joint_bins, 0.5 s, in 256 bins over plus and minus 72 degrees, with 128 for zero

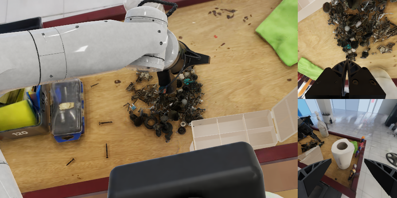R joints 12 56 -7 -129 55 31 48, 262 -408 232, 76 31 -58, 39 -92 2, 89. L joints 169 69 -148 -98 29 -18 -39, 442 -29 60, 27 -26 -93, 35 92 -15, 4. Camera -3 -14 869, 42 9 -90, -13 -98 -16

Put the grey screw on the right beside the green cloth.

128 128 128 128 128 128 128 253 126 167 130 150 87 152 108 0
